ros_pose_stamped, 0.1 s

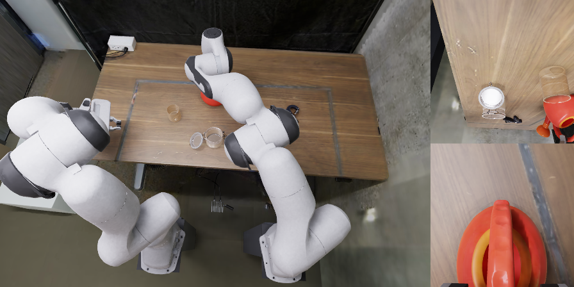R 692 82 139, 1 0 -100, 96 -29 0, 44. L 404 460 187, 14 -86 -50, 99 17 0, 9. Camera -35 25 1100, 38 2 -92, 6 -100 0
right_pose: {position: {x: 0.6923, y: 0.0822, z: 0.1385}, orientation: {x: 0.804, y: 0.595, z: 0.004, w: 0.000}}
right_gripper: {position: 0.0441}
left_pose: {position: {x: 0.4036, y: 0.4596, z: 0.1872}, orientation: {x: 0.558, y: 0.662, z: -0.324, w: 0.382}}
left_gripper: {position: 0.0090}

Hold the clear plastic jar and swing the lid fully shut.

right_pose: {position: {x: 0.6616, y: 0.0772, z: 0.1834}, orientation: {x: 0.791, y: 0.611, z: 0.012, w: -0.020}}
left_pose: {position: {x: 0.4036, y: 0.4596, z: 0.1871}, orientation: {x: 0.557, y: 0.662, z: -0.325, w: 0.382}}
left_gripper: {position: 0.0088}
